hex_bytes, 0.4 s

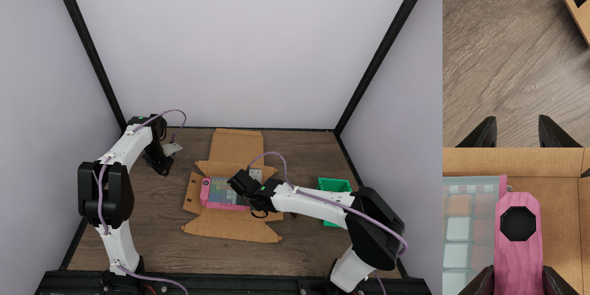R 113 720 427, 1 81 59, 100 3 -7, 30. L -213 676 497, 5 100 5, 76 -1 -65, 28. Camera 804, 1 73 68, 100 -1 0

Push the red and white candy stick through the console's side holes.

7B38098757CF8447F3FFF800800800800800800ADC
